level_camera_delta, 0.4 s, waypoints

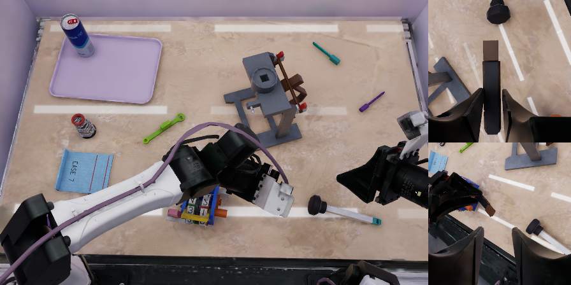R 243 659 198, -60 52 61, 79 50 34, 36. L 90 768 212, 73 69 -4, -36 34 -87, 22. Camera 907, -2 93 37, 100 2 0

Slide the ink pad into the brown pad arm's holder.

R461512485493482526499 L456453480517526497479
